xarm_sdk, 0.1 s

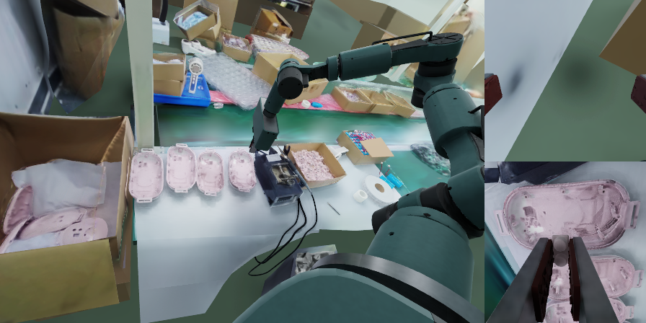R 543 -547 140, 2 -1 -100, -72 69 -2, 9. L 511 397 -186, 55 -1 -84, -1 -100 0, 86. Base. Head -47 55. Camera 290 -37 641, 33 -62 -71, -68 -68 28
right.set_servo_cartesian([542.8, -546.9, 139.7, -179.0, 0.4, -133.7])
right.set_gripper_position(86)
left.set_servo_cartesian([511.2, 397.2, -186.4, 179.9, -33.1, -0.7])
left.set_gripper_position(850)
base.move(0.0, 0.0, 0.0)
head.move(-47.2, 55.1)

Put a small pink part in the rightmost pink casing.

right.set_servo_cartesian([542.1, -524.4, 134.2, -180.0, 0.3, -132.2])
right.set_gripper_position(0)
head.move(-47.1, 55.2)
